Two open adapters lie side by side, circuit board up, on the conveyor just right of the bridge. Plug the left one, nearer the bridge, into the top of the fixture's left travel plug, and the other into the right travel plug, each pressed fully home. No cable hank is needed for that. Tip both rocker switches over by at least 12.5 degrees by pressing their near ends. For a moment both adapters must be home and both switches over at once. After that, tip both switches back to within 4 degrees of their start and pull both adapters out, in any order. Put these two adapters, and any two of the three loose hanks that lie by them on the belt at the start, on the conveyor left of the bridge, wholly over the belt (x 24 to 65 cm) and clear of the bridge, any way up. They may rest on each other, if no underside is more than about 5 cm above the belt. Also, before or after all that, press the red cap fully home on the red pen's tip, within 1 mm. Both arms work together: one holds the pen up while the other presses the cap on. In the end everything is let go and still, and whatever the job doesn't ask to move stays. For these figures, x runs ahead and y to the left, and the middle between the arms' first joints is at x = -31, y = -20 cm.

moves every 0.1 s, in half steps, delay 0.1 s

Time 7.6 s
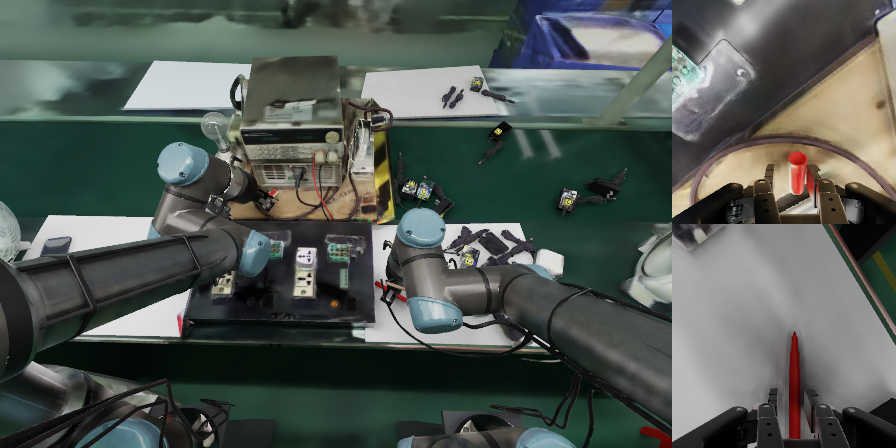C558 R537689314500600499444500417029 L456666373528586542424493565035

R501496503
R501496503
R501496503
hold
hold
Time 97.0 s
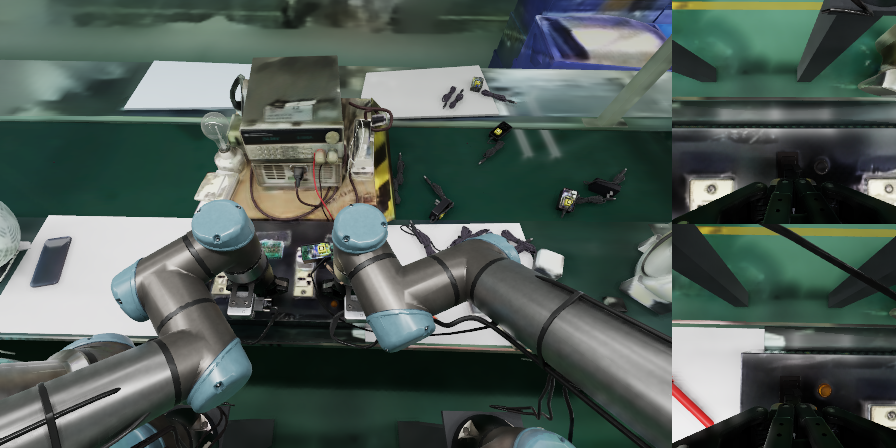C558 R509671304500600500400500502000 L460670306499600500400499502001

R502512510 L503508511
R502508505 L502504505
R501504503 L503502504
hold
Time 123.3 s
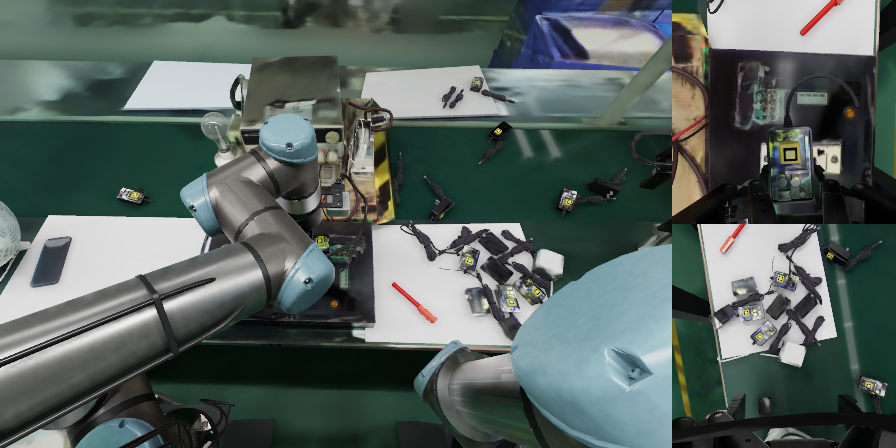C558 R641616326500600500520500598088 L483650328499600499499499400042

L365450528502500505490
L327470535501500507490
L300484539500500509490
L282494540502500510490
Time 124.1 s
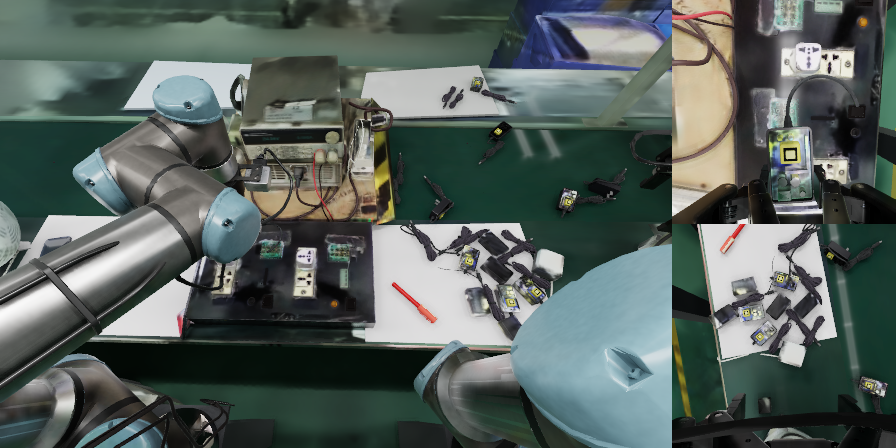C558 R641616326500600500520500598088 L443643337493600500499500400042

L269502542501500512490
L270504545501500512490
L275506561501500512490
L280508573501502512490
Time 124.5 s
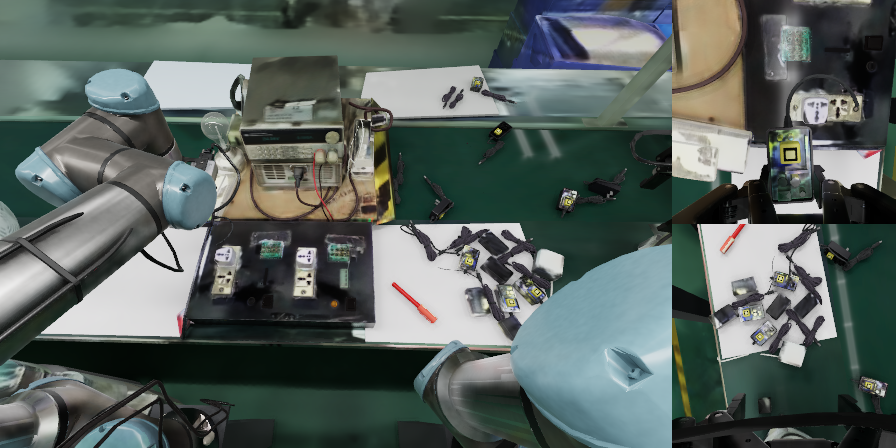C558 R641616326500600500520500598088 L416643342488599500499500400042

L291514595501502512490
L299520613501502512490
L315526635501500512490
L328532653501500512490
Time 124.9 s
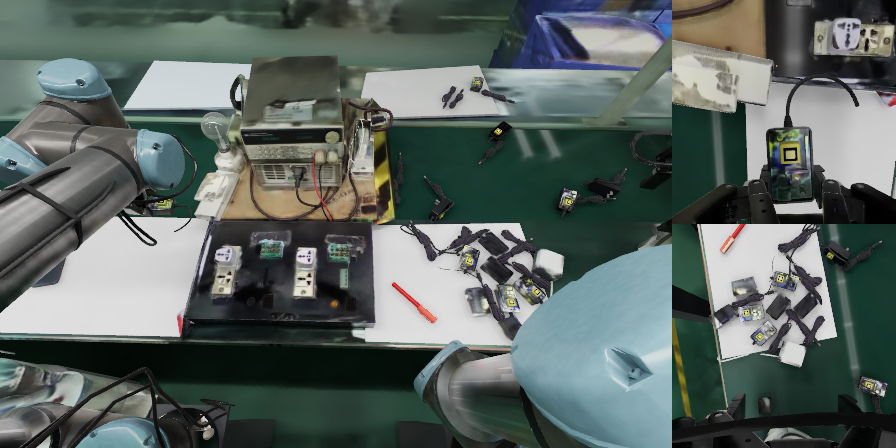C558 R641616326500600500520500598088 L391645352484599500498500400042

L339536666501500512490
L348538675502500510490
L354540681502502510490
L358540682502502510490
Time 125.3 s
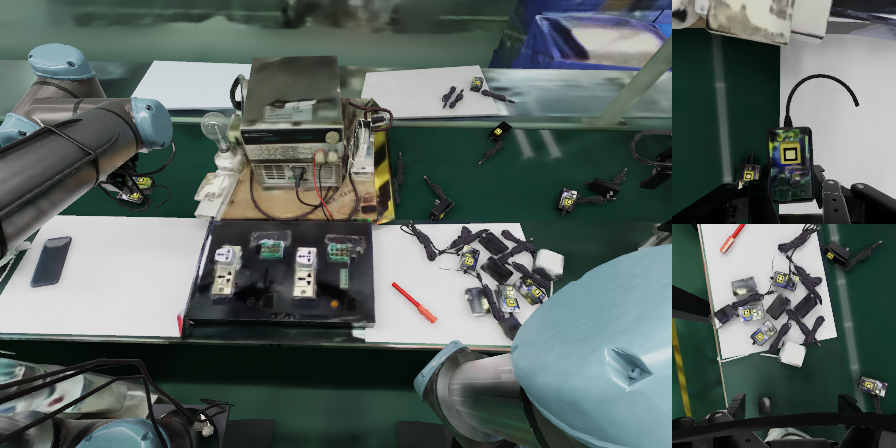C558 R641616326500600500520500598088 L371649371479598500498499400042

L360542686501502512490
L360542686501500512490
L362548683501500512490
L366554680499500511490
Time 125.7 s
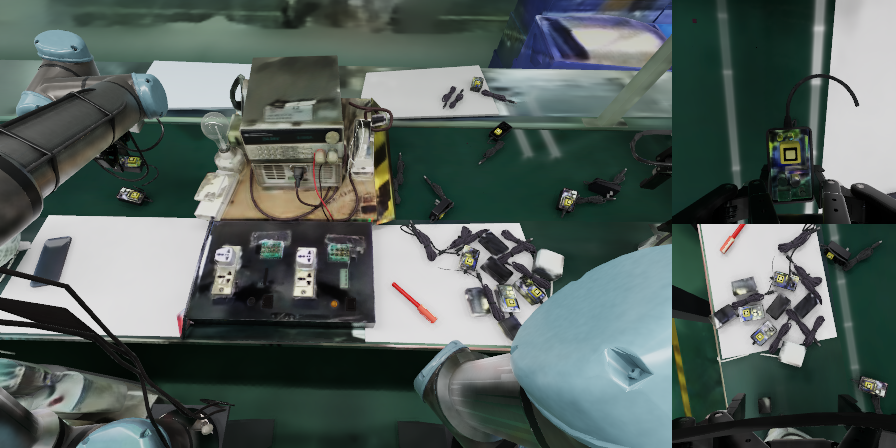C558 R641616326500600500520500598088 L355654394475597500498500400042

L385580652500500509490
L404606625501500507490
L434626585
L458636553
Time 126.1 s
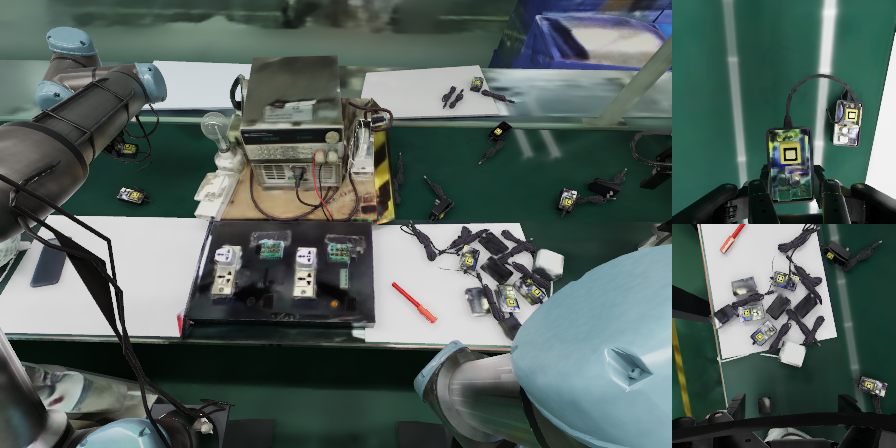C558 R641616326500600500520500598088 L341663413472596500498499400042

L476624528
L488608514
L494584506
L497568501
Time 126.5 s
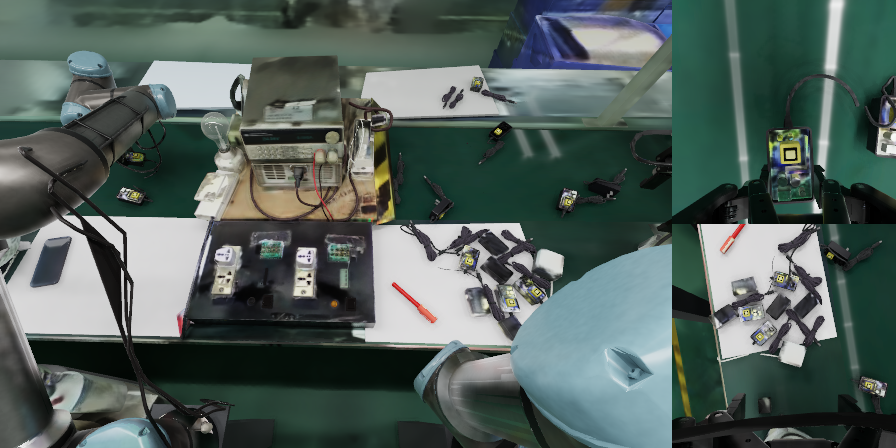C558 R641616326500600500520500598088 L337678418471596501498500400042

L497544501
L498528499
L498516499
L498508499
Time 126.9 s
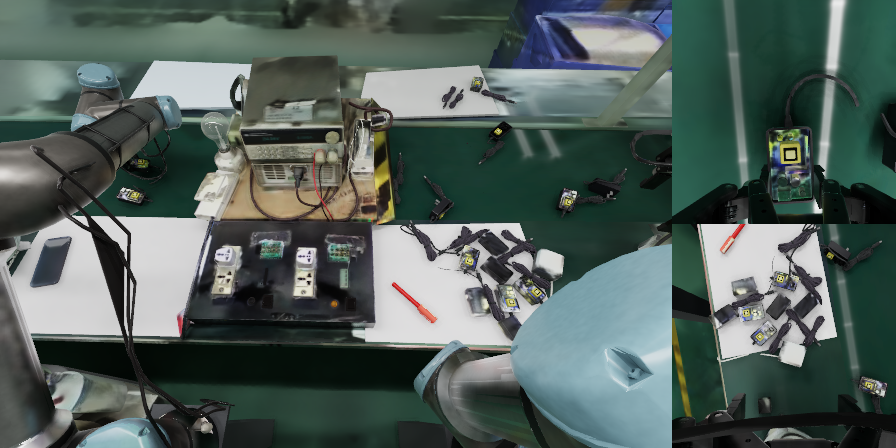C558 R641616326500600500520500598088 L337684418471596501498500400042

L498504499
hold
hold
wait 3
L500500500500500500525
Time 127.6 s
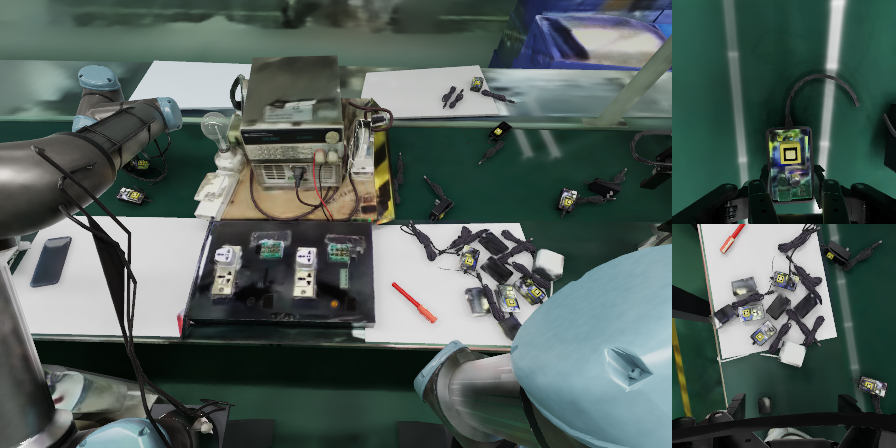C558 R641616326500600500520500598088 L336685418470596501498500400042

L500500500500500500525
L500500500500500500525
L500500500500500500525
L500500500500500500522
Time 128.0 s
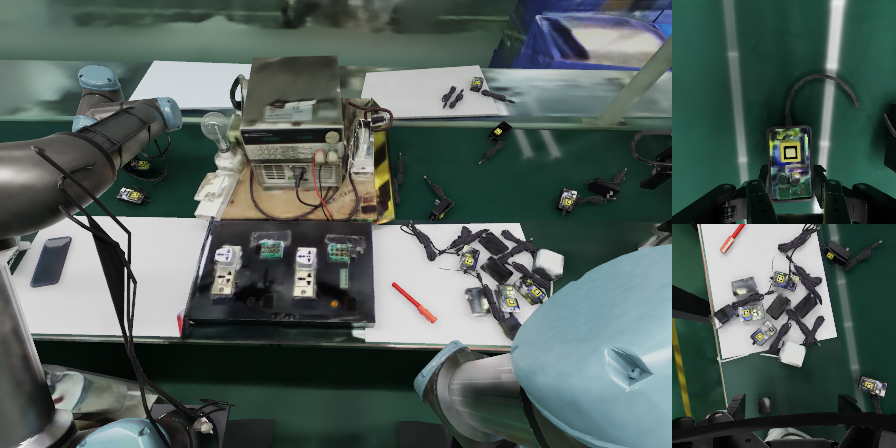C558 R641616326500600500520500598088 L336685418470596501498500400052

L500500500500500500506
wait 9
L500486500
L502474501
L500432500
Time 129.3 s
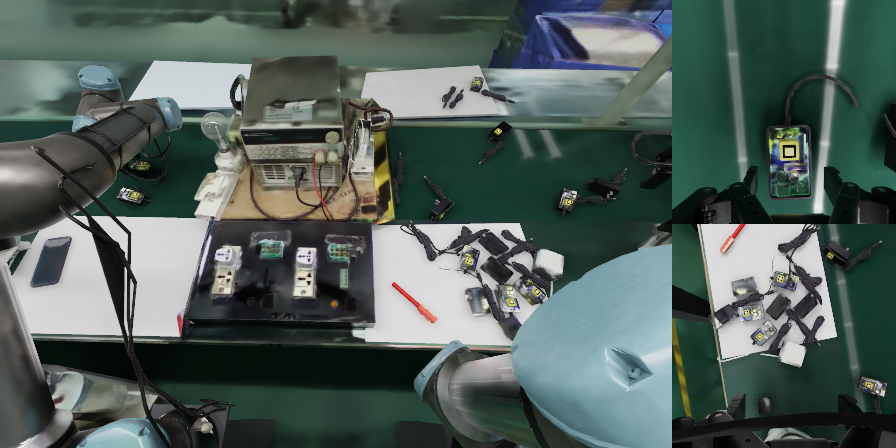C558 R641616326500600500520500598088 L336685418471596500498500400067

L501392503
L500348504
L500318504
L508318493500502500500
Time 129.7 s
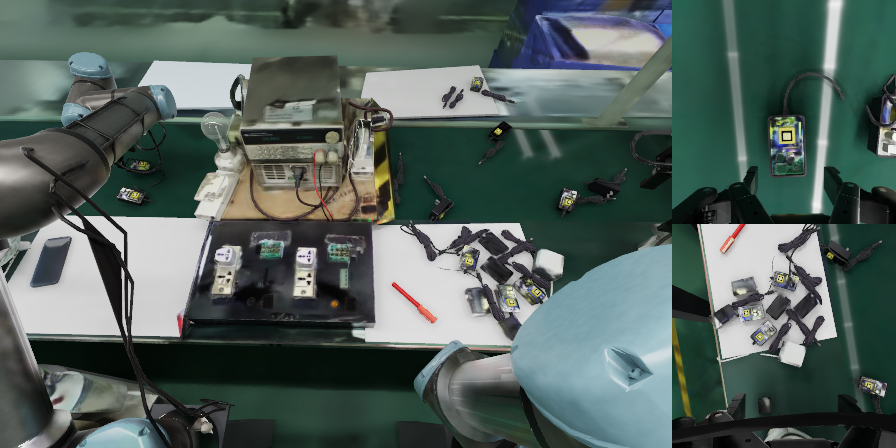C558 R641616326500600500520500598088 L337675418471596500498499400067

L517328484
L546366452500508500500
L573402423499512497500
L604434390499516497500
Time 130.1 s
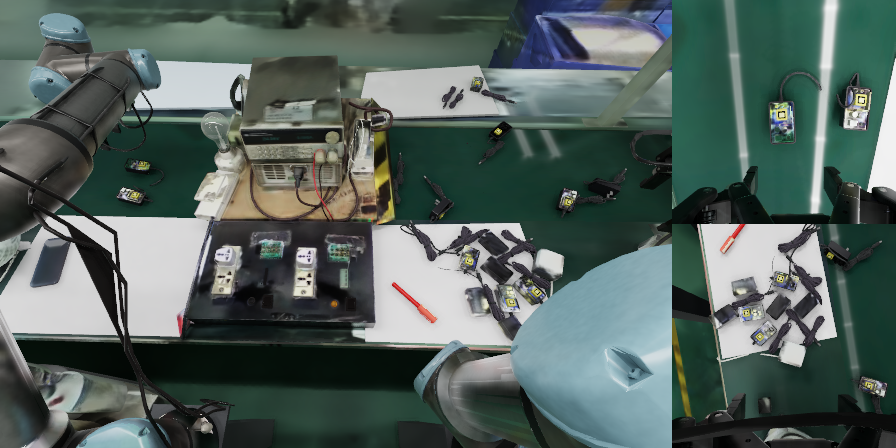C558 R641616326500600500520500598088 L338655415471596500497499400067

L625460363498520495500
L641472346498522495500
L648480337498524495500
L651484331498524495500
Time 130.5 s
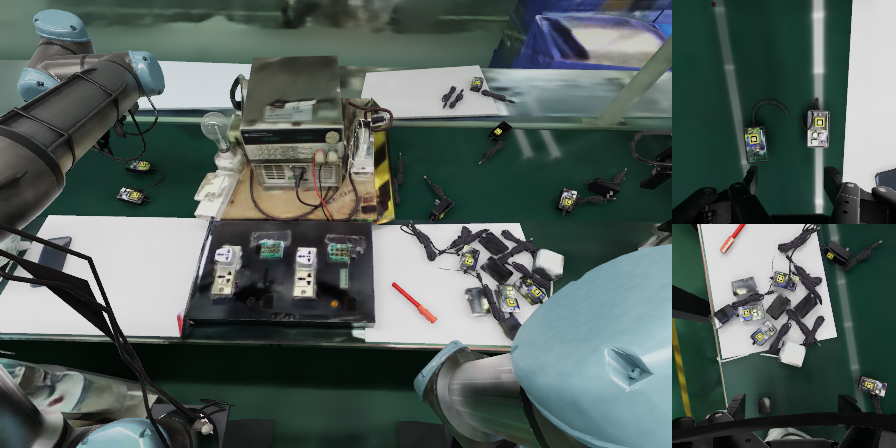C558 R641616326500600500520500598088 L352649401472596501489498401067

L652486329498524495500
L652486329498524495500
L652486329498524495500
L656488331498524495500
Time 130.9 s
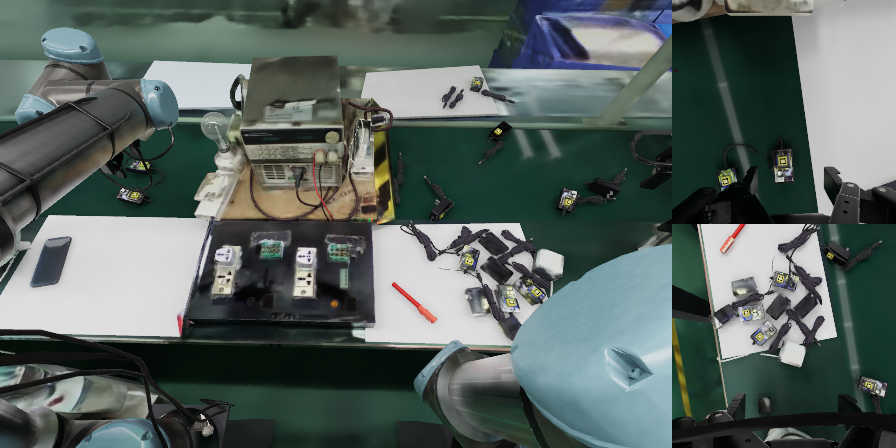C558 R641616326500600500520500598088 L371647380475597503479497402067

L658488335498524495500
L668490347500526496500
L678490357500526496500
L688492376500526496500
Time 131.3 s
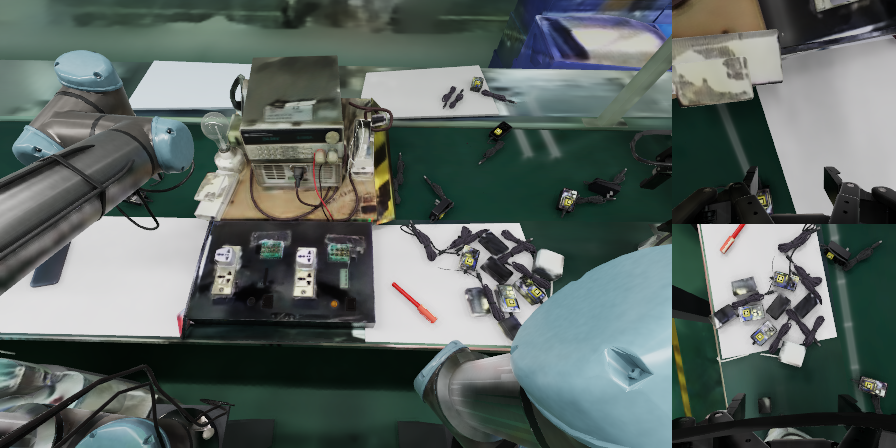C558 R641616326500600500520500598088 L390646361477597505469497405067

L698494392498526495500
L708496416498526495500
L715496436498526495500
L720496456500526496500
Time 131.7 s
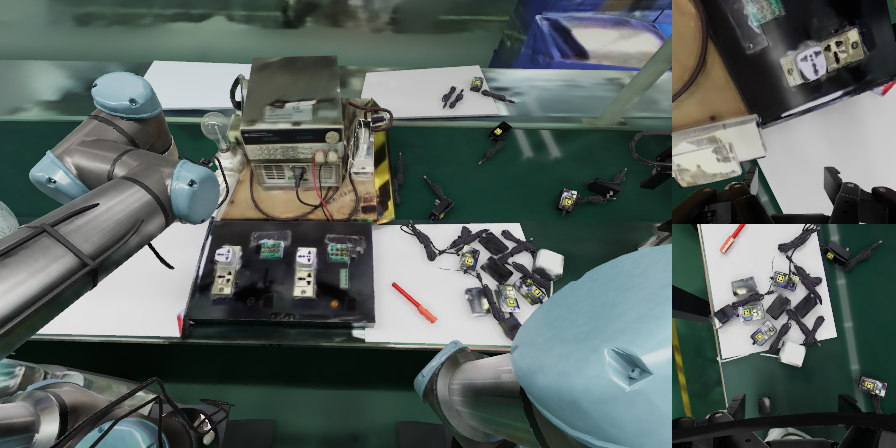C558 R641616326500600500520500598088 L413645348480598507459498409067

L726496471500524496500
L728498481500524496500
L728498488500524496500
L730498493500524496500
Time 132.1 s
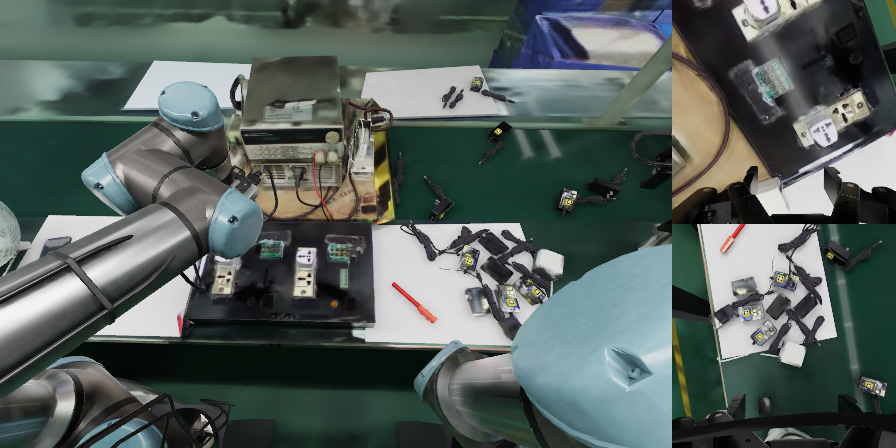C558 R641616326500600500520500598088 L440645344482598508449498414067

L732498494502524496500
L733496497502524496500
L734496495502524496500
L734496495500524496500
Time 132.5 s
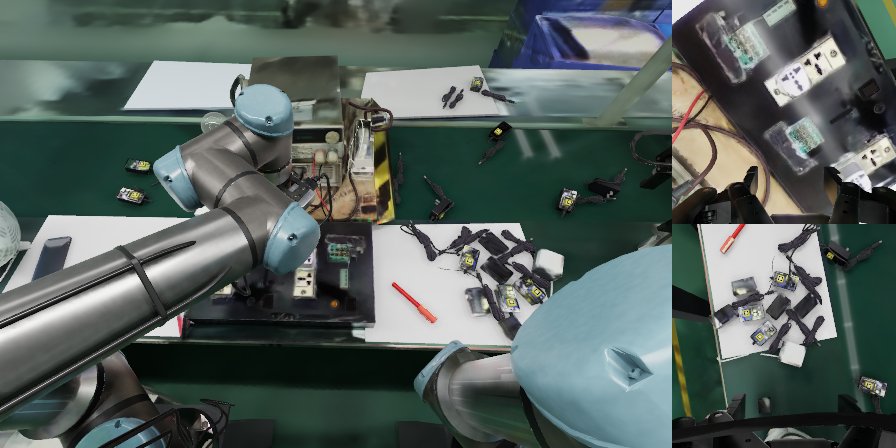C558 R641616326500600500520500598088 L467645344484598510441499419067

L734498495500524496500
L734498495499524497500
L734498495499524497500
L733502502499526497500
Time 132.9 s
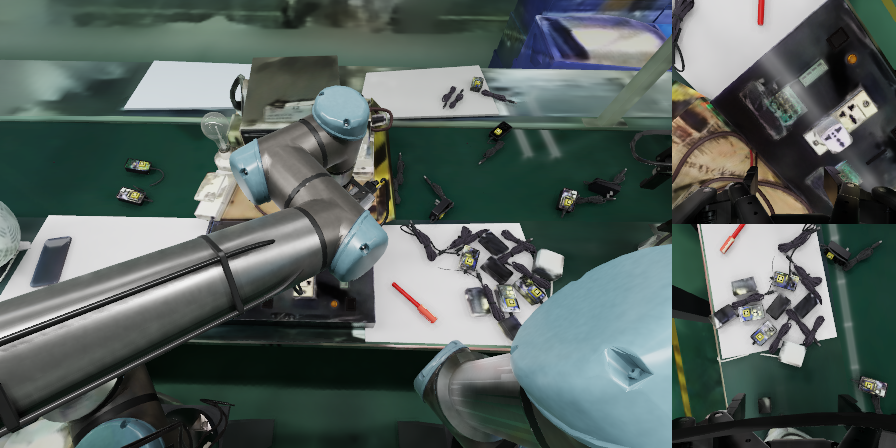C558 R641616326500600500520500598088 L495645343487598512433500426067

L732504506500526496500
L728514522500526496500
L724522538500528496500
L714534562502528496509
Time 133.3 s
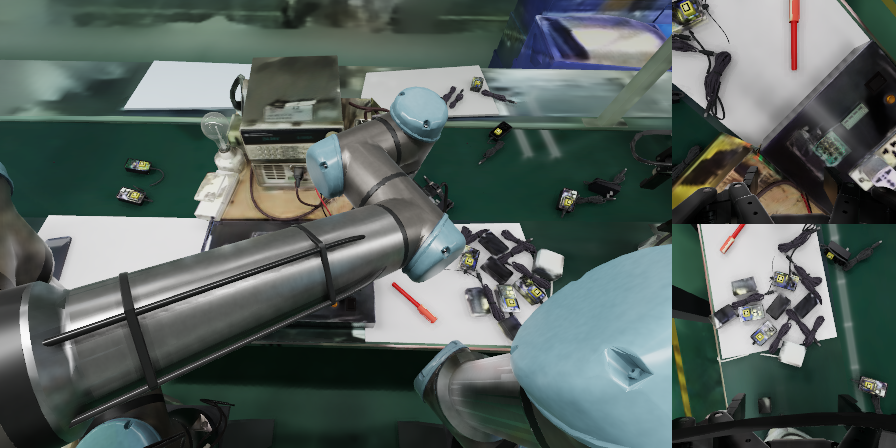C558 R641616326500600500520500598088 L522646345489599513426501433067

L705546582502528496509
L688560607502528496509
L673570626502526496509
L656578645502526496500
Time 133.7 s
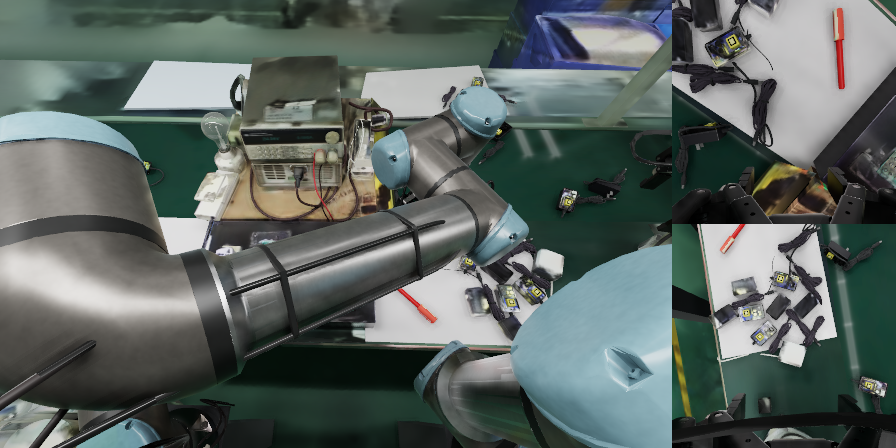C558 R641616326500600500520500598088 L547651354492599514418502442075

L644584656502524496500
L629584657504524497500
L619584654504522497500
L602574636504520497500
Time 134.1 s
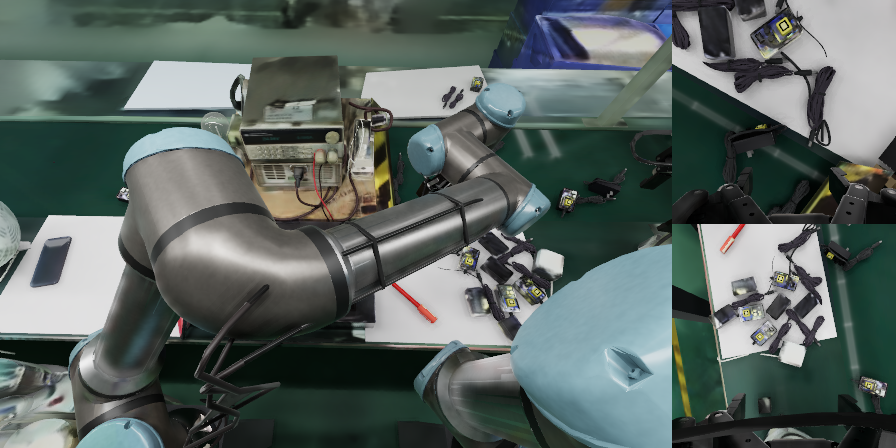C558 R641616326500600500520500598088 L565661372495599516413503451076

L588566619503518499500
L567550592501514498500
L549538569501510498500
L531522544500506500500
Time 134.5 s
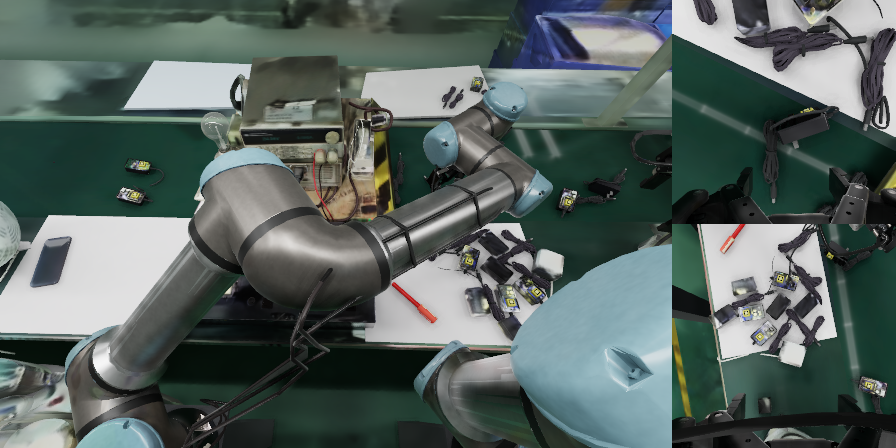C558 R641616326500600500520500598088 L576669386497598517409505458076

L518512526
L511506513
L506502506
L503500504
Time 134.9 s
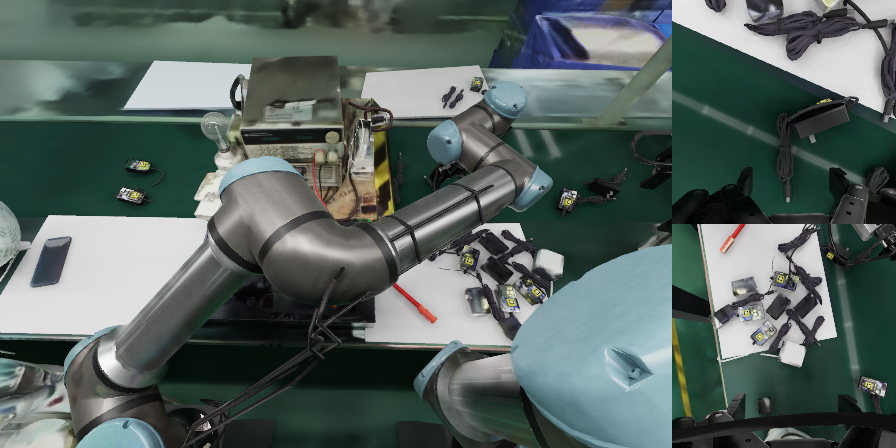C558 R641616326500600500520500598088 L579671390497598517409504460076

hold
hold
hold
hold
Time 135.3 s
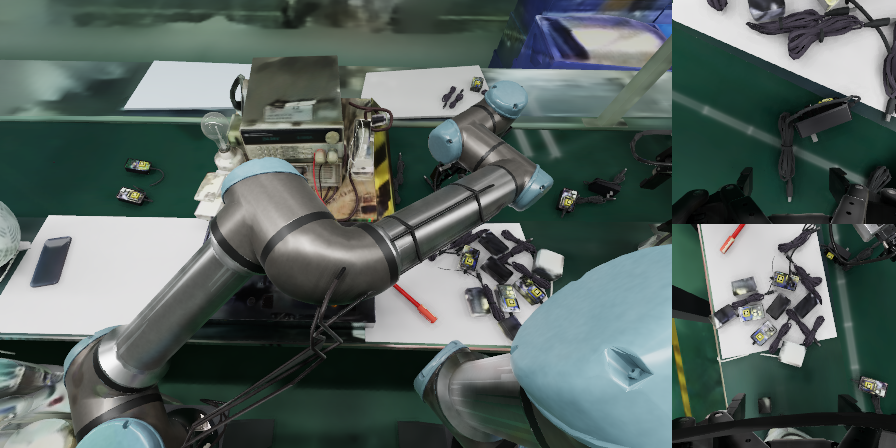C558 R641616326500600500520500598088 L579671391497598517408504460076

hold
L499512502501498498465
L500526504501494498465
L499548511500488500465
L500568516500482500490
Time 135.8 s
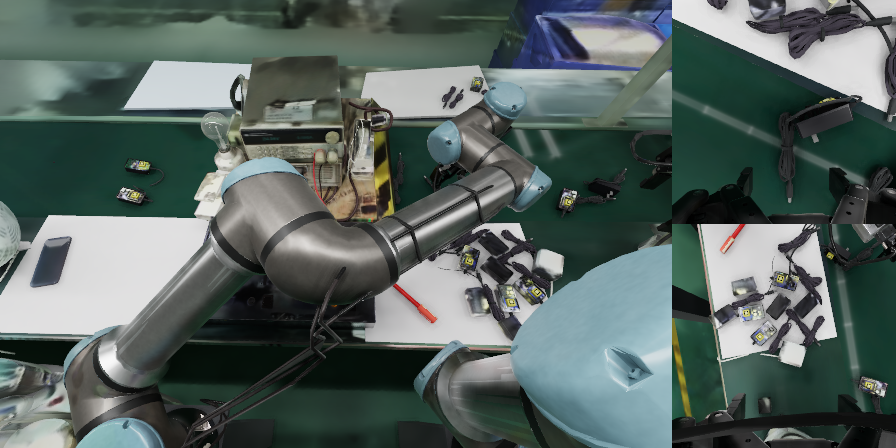C558 R641616326500600500520500598088 L579672391497598518409505459070

L499574515500484500477
L500568516500488500491
L500560513500492500500
L499556511
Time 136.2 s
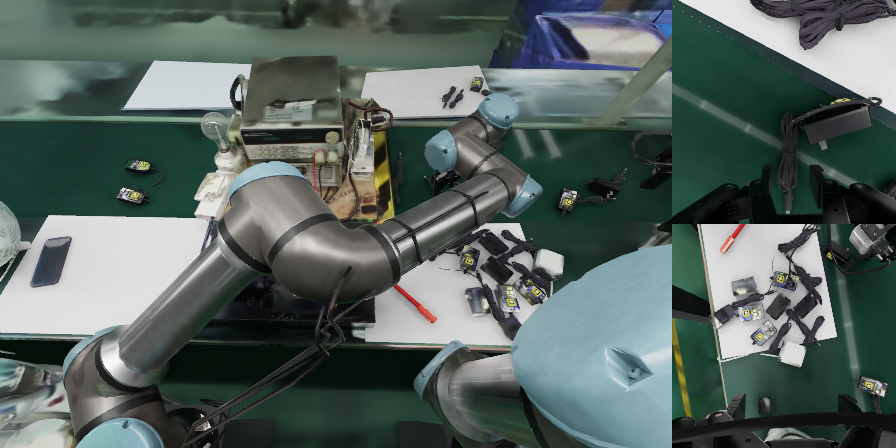C558 R641616326500600500520500598088 L579680393496598517411505454041

L500548509
L500544509
L499532506
L498522504
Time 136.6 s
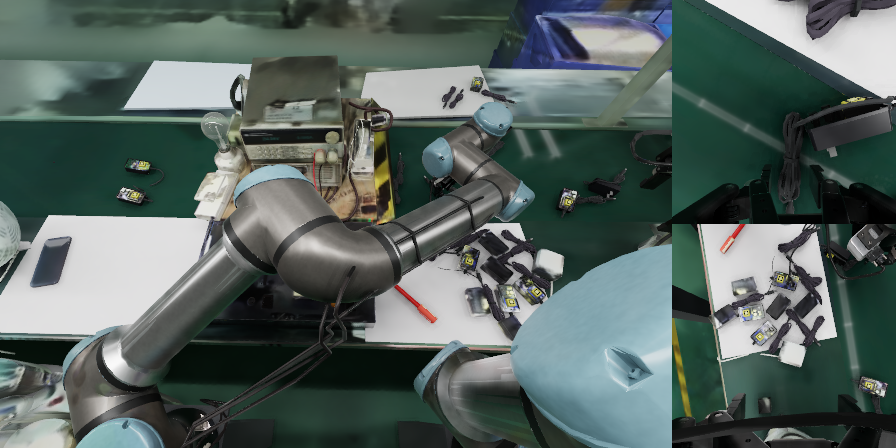C558 R641616326500600500520500598088 L579686394496598517412505453041

L499514502
L497508501
L498506499
L498506499
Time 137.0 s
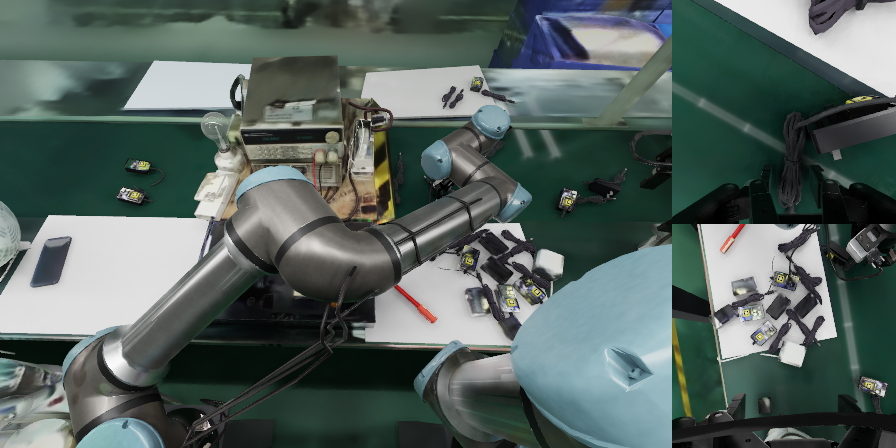C558 R641616326500600500520500598088 L579688394496598517412505452041

L500504500
hold
hold
hold
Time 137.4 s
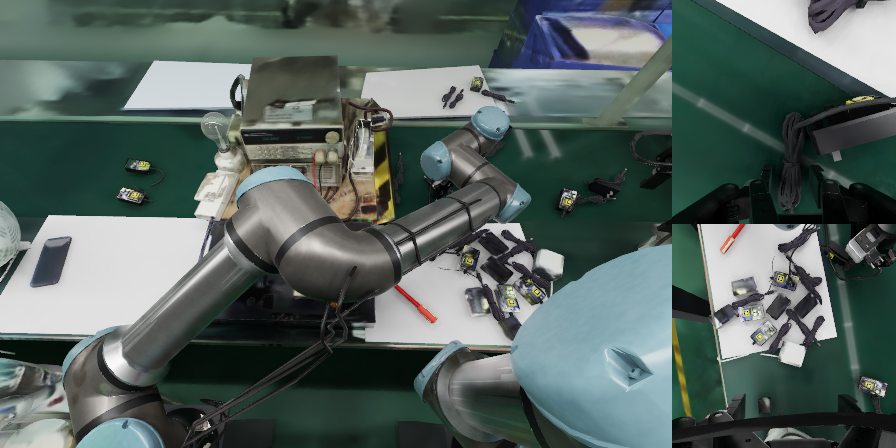C558 R641616326500600500520500598088 L579688394496598517412505452041

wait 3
L500500500
hold
hold
L500504500
L498504499
L498506499
L498506499
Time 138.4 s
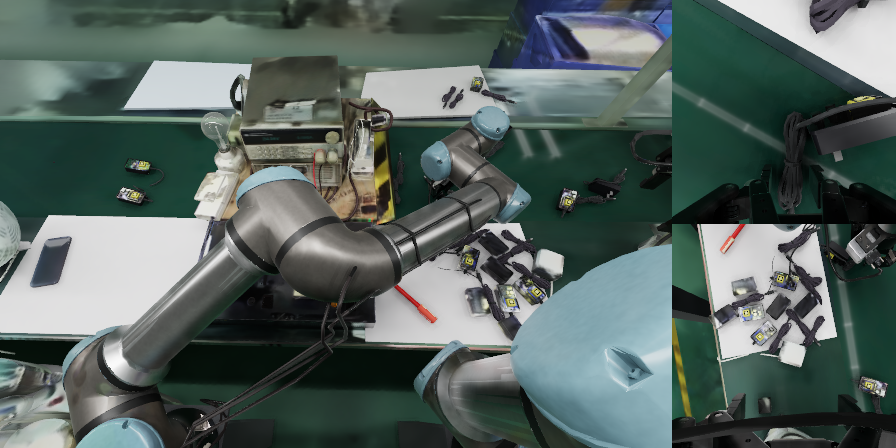C558 R641616326500600500520500598088 L579688394496598517412505452041

L500504500
L500504500
L500504500
L500506500
L500506500
L500506500
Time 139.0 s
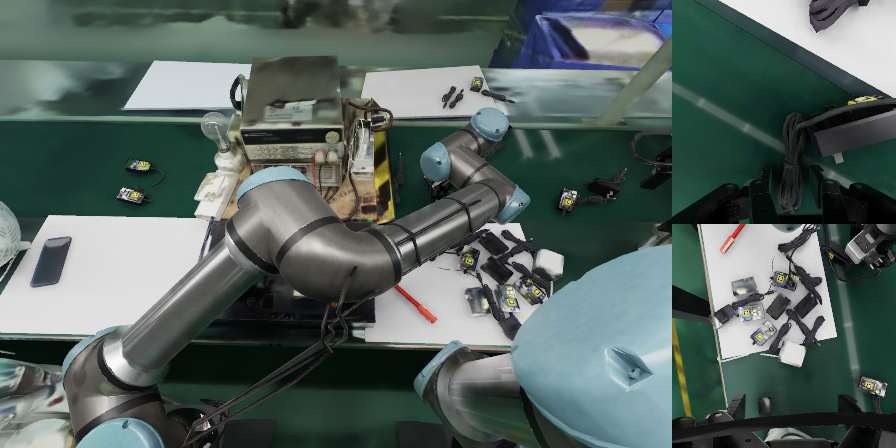C558 R641616326500600500520500598088 L579689394496598517412505452041

L500506500
L500506500
L500500500
hold
L500498500
L498496499
L498494499
L500492500
L500490500
L502488501
L502488501
L502490501
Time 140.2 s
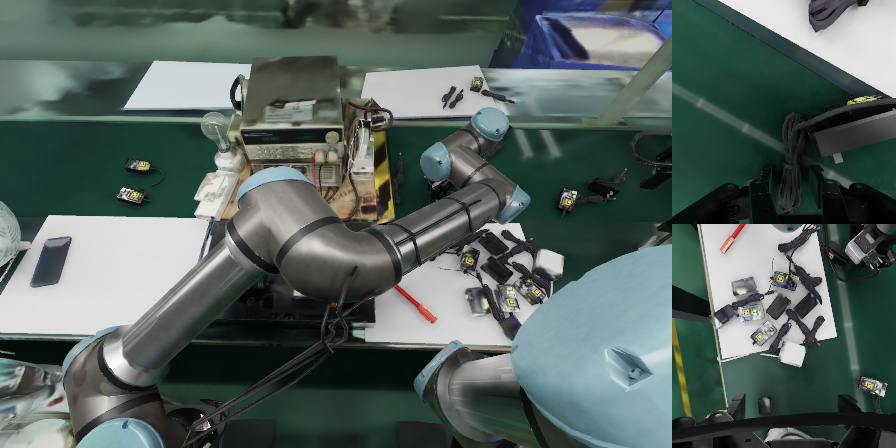C558 R641616326500600500520500598088 L579689394496598517412504452041

L502492501
L502494501
L502494501
L502494501501500498460
L502494501501500498460
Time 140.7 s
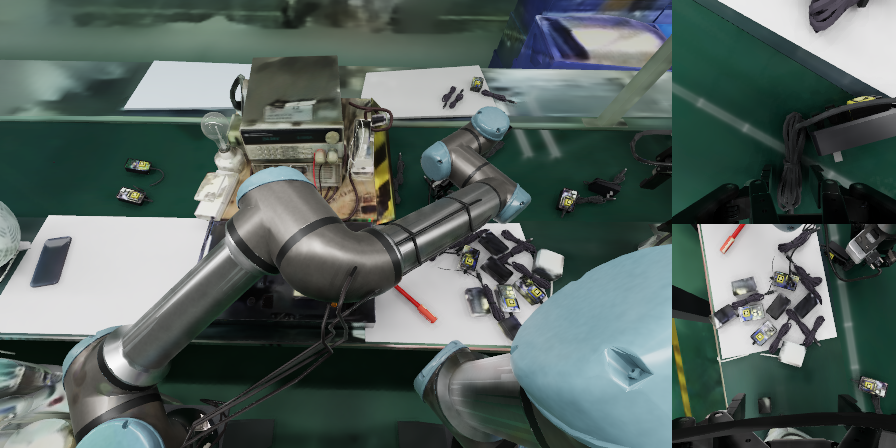C558 R641616326500600500520500598088 L579689394496598517412504452041

L502496501501500498460
hold
L500498500500500500473
L498500499500500500487
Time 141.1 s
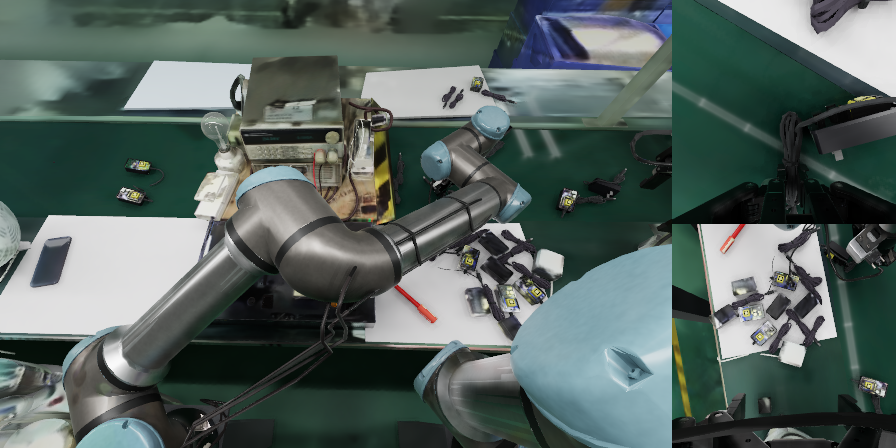C558 R641616326500600500520500598088 L579688395496598517412505452011

L498500499500500500492
L498502499500500500492
L500502500500500500492
hold
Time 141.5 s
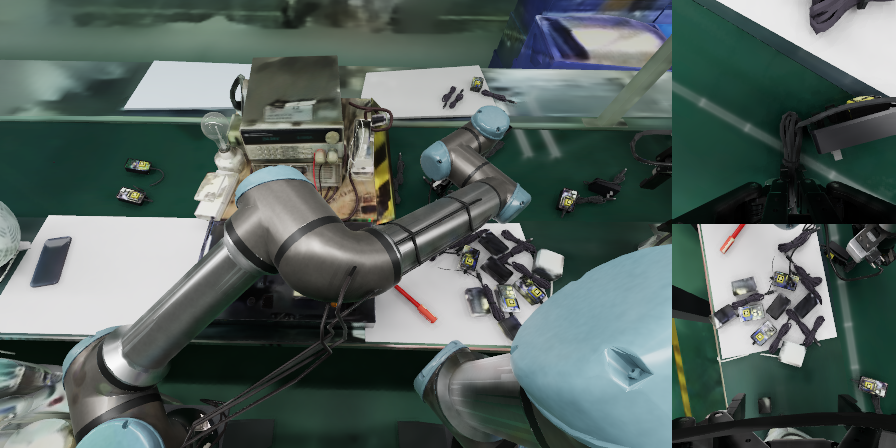C558 R641616326500600500520500598088 L579688394496598518412505452009

hold
hold
hold
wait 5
L499488497
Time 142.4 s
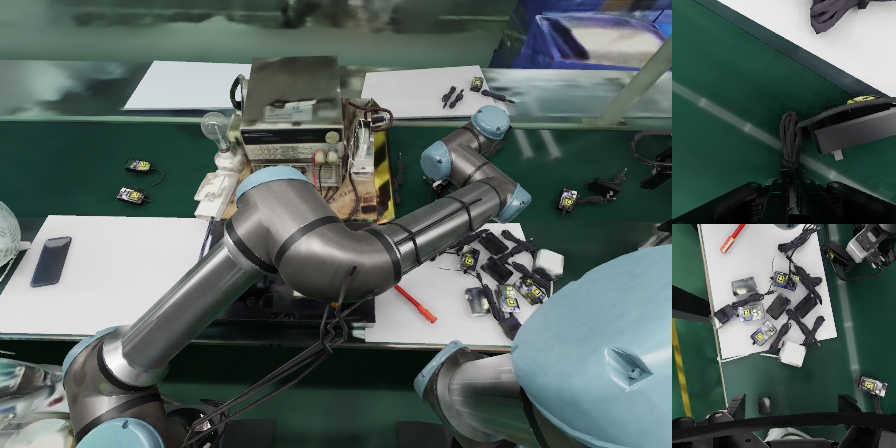C558 R641616326500600500520500598088 L579688394497598518412505452008

L500472496
L500436487
L501400480
L488374455
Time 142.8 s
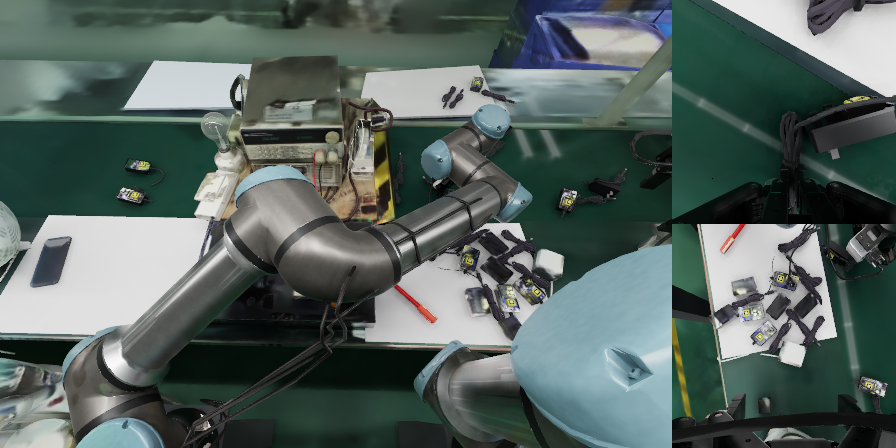C558 R641616326500600500520500598088 L579686394496598517412505452008

L470364432500502500492
L439372397500506500492
L411384369500508500492
L392394350500510500492
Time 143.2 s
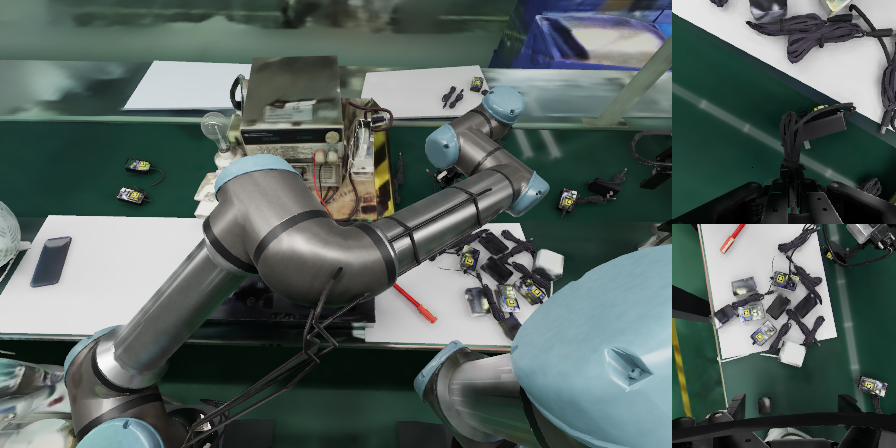C558 R641616326500600500520500598088 L576671387496598517412505453008

L378400338500510500492
L366406334500510500492
L357412335500510500492
L341420347500512500493
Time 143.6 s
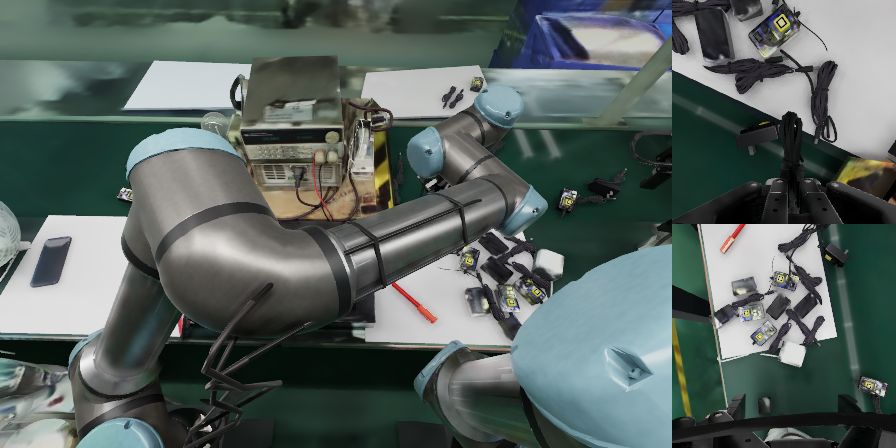C558 R641616326500600500520500598088 L562659368497598517410504457008

L328428359501512498493
L310440381501512498493
L298450399501512498493
L284464426500512500493
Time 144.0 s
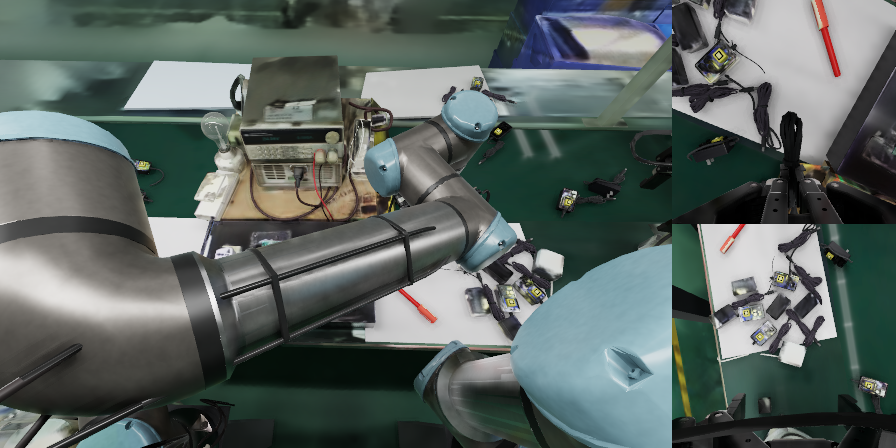C558 R641616326500600500520500598088 L543650351498598517408505461008

L276474449500512500492
L270484468500512500493
L268492481500512500493
L266496489500510500493
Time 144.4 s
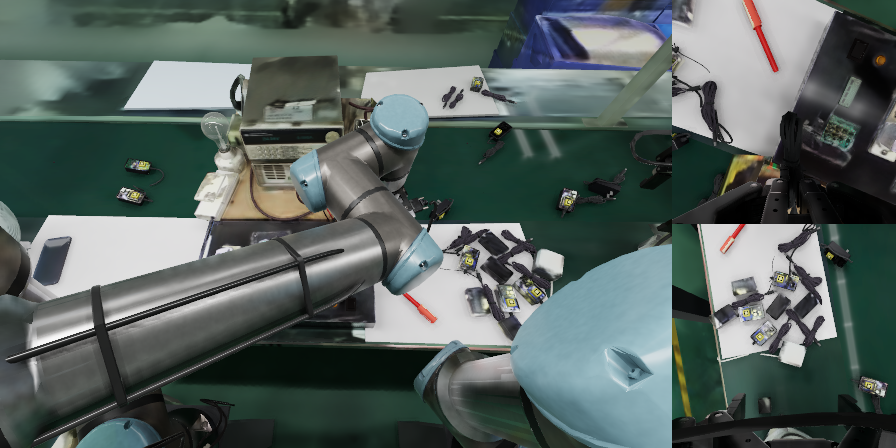C558 R641616326500600500520500598088 L516646344498598517406505466008

L266500493500510500493
L265500495500510500493
L264502497501510498493
L266502498501510498493
